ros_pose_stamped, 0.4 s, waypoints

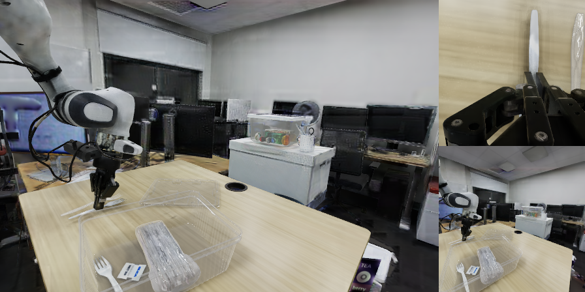R 402 29 24, -26 1 -97, 0 100 1, 8. Camera 141 -597 353, 79 57 -22, 59 -80 5
pose: {position: {x: 0.4023, y: 0.0287, z: 0.0238}, orientation: {x: -0.001, y: -0.991, z: -0.005, w: 0.130}}
gripper: {position: 0.0083}

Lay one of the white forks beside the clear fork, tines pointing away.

pose: {position: {x: 0.4065, y: 0.0314, z: 0.0196}, orientation: {x: 0.004, y: -0.992, z: 0.000, w: 0.124}}
gripper: {position: 0.0000}
